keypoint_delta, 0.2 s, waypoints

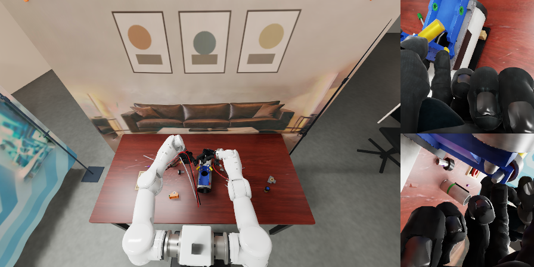R -25 1070 593, -61 14 -78, 63 -52 -58, 27, tips -53 -135 168, -26 -168 161, -30 -151 102, -14 -149 95, -3 -130 70. L -47 1079 591, 81 25 -54, -19 97 18, 15, tips -19 142 198, -6 156 185, -1 133 118, 2 131 100, 14 126 83. Camera 1282, -1 77 63, 100 2 0

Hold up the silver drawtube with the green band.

R524471494496518511499516501t500500500i500500500l500500500 L489488517482531501491525495t500500500r500500500l500500500
